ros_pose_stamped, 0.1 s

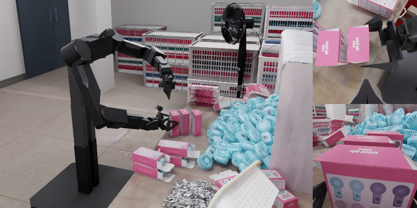R 455 90 94, 75 66 0, 66 -75 0, 98. L 407 151 212, 29 -49 -83, -85 -52 1, 0. Camera 978 -1671 866, -32 88 -34, 94 34 0
right_pose: {position: {x: 0.4552, y: 0.0895, z: 0.0937}, orientation: {x: -0.661, y: -0.250, z: -0.662, w: 0.248}}
right_gripper: {position: 0.0977}
left_pose: {position: {x: 0.4072, y: 0.1512, z: 0.2120}, orientation: {x: 0.834, y: -0.466, z: 0.256, w: 0.148}}
left_gripper: {position: 0.0000}

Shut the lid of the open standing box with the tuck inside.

right_pose: {position: {x: 0.4540, y: 0.0892, z: 0.0908}, orientation: {x: -0.664, y: -0.249, z: -0.660, w: 0.248}}
right_gripper: {position: 0.1000}
left_pose: {position: {x: 0.4069, y: 0.1545, z: 0.2111}, orientation: {x: 0.836, y: -0.463, z: 0.256, w: 0.147}}
